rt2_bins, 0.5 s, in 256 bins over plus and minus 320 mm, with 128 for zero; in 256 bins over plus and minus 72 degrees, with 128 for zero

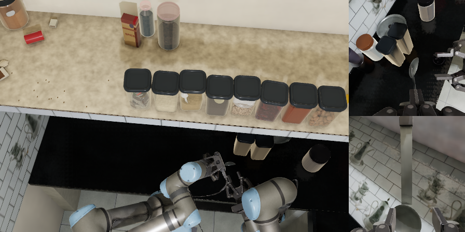R 332 121 452, 78 58 23, 39 -74 56, 50. L 313 213 571, 49 -34 -80, -78 -58 -23, 2. Camera -325 240 2228, 45 12 -89, 27 -96 0

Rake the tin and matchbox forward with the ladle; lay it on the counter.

0 182 62 128 128 128 88 108 128 128 128 128 128 128 255
